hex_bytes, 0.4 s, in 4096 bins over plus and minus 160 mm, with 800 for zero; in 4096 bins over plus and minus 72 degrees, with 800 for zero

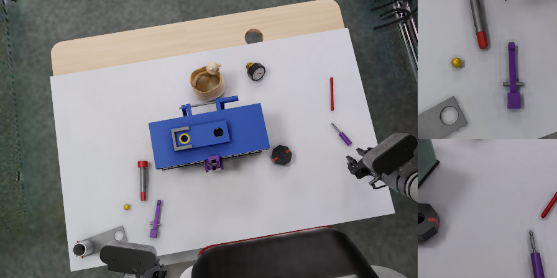R 353 932 127, -21 89 39, 81 -7 59, 26. L -135 927 -118, 4 97 22, 99 0 -15, 30. Camera 984, 0 98 18, 100 0 0

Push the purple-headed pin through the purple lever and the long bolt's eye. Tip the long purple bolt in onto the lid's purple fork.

73193D7FC7FF83F7C09C07FF7FF8018008008028AE
